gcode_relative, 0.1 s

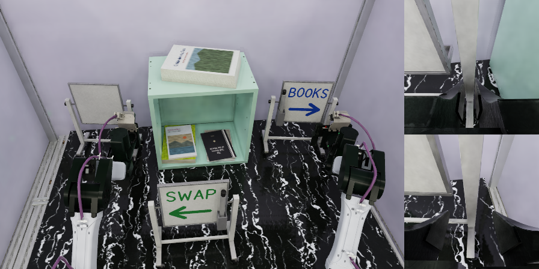R 596 -509 88, 99 -11 -11, -11 -99 0, 77. L 657 224 97, 99 -14 -5, -14 -99 0, 15. Camera -261 44 926, 73 -6 -68, -9 -100 0

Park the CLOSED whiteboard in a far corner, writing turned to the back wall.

T1 G91 G1 X1.1 Y0.0 Z-0.3 A0.0 B-0.2 C0.0 S76.5
T2 G91 G1 X1.8 Y0.7 Z0.0 A0.0 B0.0 C0.4 S0.0
